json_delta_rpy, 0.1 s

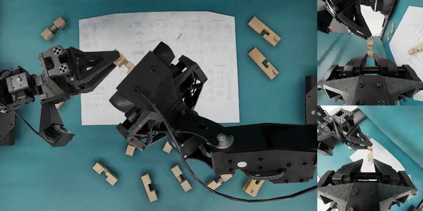R 46 39 241, 47 53 -71, 74 -67 -1, 36. L 89 91 226, 33 -94 -4, -11 0 -99, 19. Camera -4 6 698, 2 0 -100, 1 -100 0

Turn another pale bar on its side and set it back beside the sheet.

{"right": {"position": {"x": -5.2, "y": -6.0, "z": 3.0}, "grip": 0.55}, "left": {"position": {"x": -8.2, "y": 5.7, "z": -15.2}, "rotation": {"roll": 1.6, "pitch": 8.7, "yaw": 3.7}, "grip": 0.00}}
